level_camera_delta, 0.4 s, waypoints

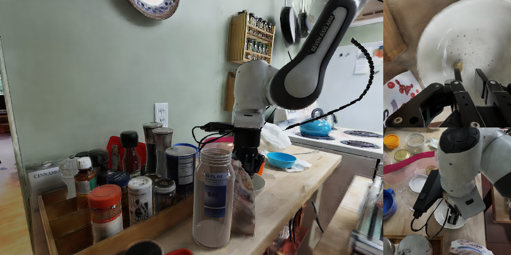R 156 267 495, -2 99 -12, 89 7 46, 23. Camera 315, 0 20 98, 100 -2 0

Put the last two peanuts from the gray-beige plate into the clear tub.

R493526500496498501501
